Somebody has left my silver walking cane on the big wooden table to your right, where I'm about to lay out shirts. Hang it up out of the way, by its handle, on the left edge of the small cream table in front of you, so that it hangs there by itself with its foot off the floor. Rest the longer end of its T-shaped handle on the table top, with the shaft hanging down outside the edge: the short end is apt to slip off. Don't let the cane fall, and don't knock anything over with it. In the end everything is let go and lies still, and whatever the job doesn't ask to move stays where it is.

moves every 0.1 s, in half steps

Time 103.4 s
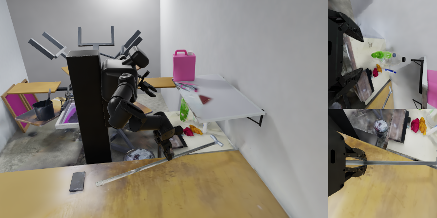C527 R506734539516597520545511412020e450623481 L491700707581558494493500400095e365660673

hold
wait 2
R495492509500496500490 L504488499498504499500
R491486516502490501490 L508478500496510499500
R488482519504488501490 L512470503499512498500e498484551
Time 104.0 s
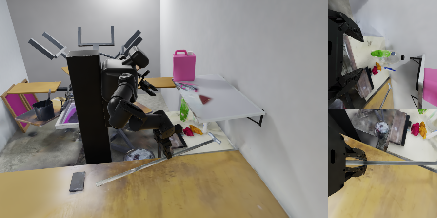C527 R505732542514596522549513414020e450623481 L492697706581557489488497401095e366660677

R491482516502490501490 L511470505499510498500e495476555
R491482516502490501490 L507476506498510499500
R491482518504488501490 L507476506498510499500
R494484515502490501490 L508476507499508498500
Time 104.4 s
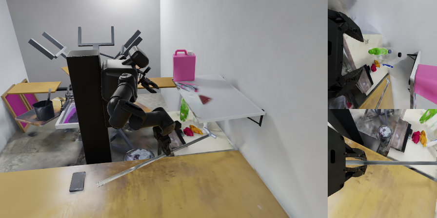C527 R502728546511596525555515418020e450623481 L494692706581556481481495402095e366658686

R494486513502492499490 L509474505499508496500e500482535
R494486515502490501490 L508472500499508498500e498476537
R492486514502490501490 L505476504500508500500
R493484517504490501490 L507474504501508498500
